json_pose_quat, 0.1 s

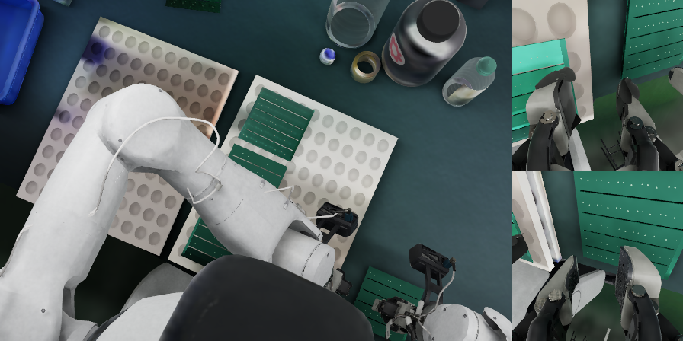R 211 -225 66, -1 37 -93, 0 -93 -37, 35. L 216 -119 66, 0 -37 -93, -2 -93 37, 36. Camera 181 18 1255, 14 6 -99, 41 -91 0
{"right": {"position": [0.211, -0.225, 0.066], "rotation": [0.190, -0.982, -0.003, 0.003], "gripper": 0.035}, "left": {"position": [0.216, -0.119, 0.066], "rotation": [0.188, 0.982, -0.009, -0.001], "gripper": 0.036}}

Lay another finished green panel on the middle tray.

{"right": {"position": [0.217, -0.248, 0.063], "rotation": [0.188, -0.982, 0.007, -0.001]}, "left": {"position": [0.217, -0.143, 0.063], "rotation": [0.189, 0.982, -0.008, -0.001], "gripper": 0.035}}
